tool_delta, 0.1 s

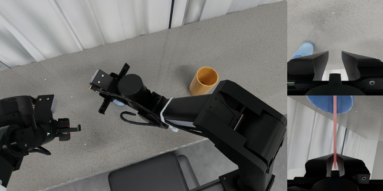R -154 560 256, -80 31 51, -47 19 -86, 6. L -254 567 102, 2 95 31, -100 4 -6, 29. Camera 763, -1 94 34, 100 1 0

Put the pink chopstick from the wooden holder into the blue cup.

R510501501500501500494 L500500500500500500501
